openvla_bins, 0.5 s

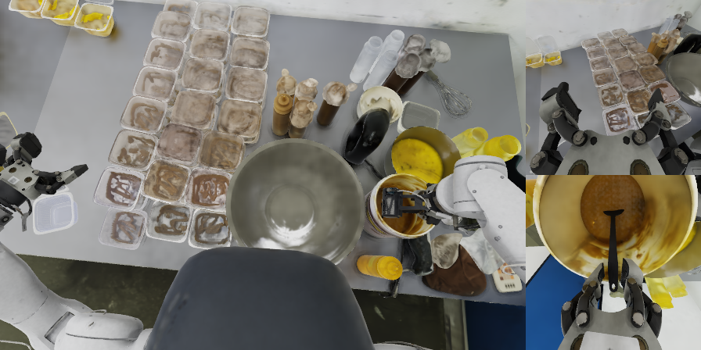R 409 84 723, 12 25 96, 12 -96 24, 30. L -427 -54 599, 47 -72 51, 87 47 -14, 121. Camera 907, 0 -26 -97

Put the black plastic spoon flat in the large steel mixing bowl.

132 138 165 130 129 128 63 128 128 128 128 128 128 255
